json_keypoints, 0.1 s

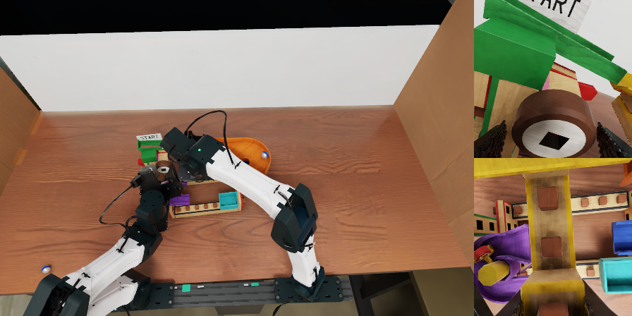R 310 72 223, 43 12 -90, 8 -99 -9, 31. L 324 176 206, 99 3 -12, 7 -93 35, 64. Camera -150 -30 964, 56 -2 -83, -4 -100 0
{"right": {"points": [258.6, 58.0, 330.2, 307.7, 97.4, 224.9, 311.9, 46.6, 220.3]}, "left": {"points": [205.0, 172.3, 220.6, 327.2, 137.1, 220.9, 321.0, 215.4, 191.3]}}

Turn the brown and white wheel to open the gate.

{"right": {"points": [258.5, 57.9, 330.2, 309.0, 81.9, 223.5, 310.6, 62.1, 221.7]}, "left": {"points": [195.5, 170.9, 223.8, 317.5, 134.8, 223.2, 311.5, 213.9, 194.2]}}
